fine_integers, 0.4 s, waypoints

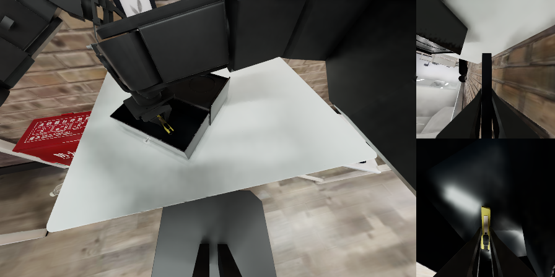R 435 164 22, -1 -1 -100, 67 -74 1, 14. L 715 273 155, 37 -78 -51, 82 53 -22, 14. Base. Camera 218 24 299, 50 1 -87, 1 -100 -1
43501,16370,2215,29207,11307,-168,1421,71521,27294,15471,9368,20107,-8112,1403,0,0,0

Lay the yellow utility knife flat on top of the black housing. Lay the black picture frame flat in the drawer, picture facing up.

43543,16610,5368,29181,11338,-65,280,71465,27271,15705,9433,20052,-8102,0,0,0,0
